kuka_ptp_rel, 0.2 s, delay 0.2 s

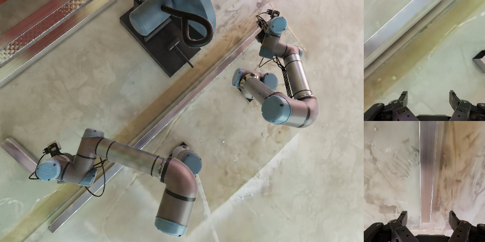R joints 37 -120 148 -140 -106 35, 241 -557 157, -1 -47 -88, 100 -1 0, 80. L joints 119 -72 96 -114 -89 72, 453 731 145, -1 0 -100, 68 74 -1, 80. Camera 383 399 1287, -16 -17 -97, -67 -70 23

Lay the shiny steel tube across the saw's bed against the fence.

R: GRIP(80.5)
L: PTP_REL {A1 -3.02, A2 -7.76, A3 7.43, A4 0.32, A5 -0.05, A6 5.64}
L: GRIP(80.4)
